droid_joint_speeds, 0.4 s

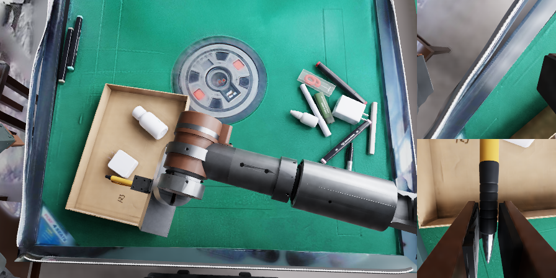R joints -13 102 5 -51 77 70 -1, 387 108 98, 5 28 -96, 97 -23 -1, 12. L joints -115 -107 73 -118 24 120 -26, 460 451 92, 26 1 -96, 63 -76 17, 72. Camera 337 -16 758, 24 4 -97, 3 -100 -3

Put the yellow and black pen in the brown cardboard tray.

[0.01, 0.22, 0.01, 0.09, -0.04, 0.03, 0.04, 1.00, 0.00, 0.00, 0.00, 0.00, 0.00, 0.00, 0.00, 0.00]
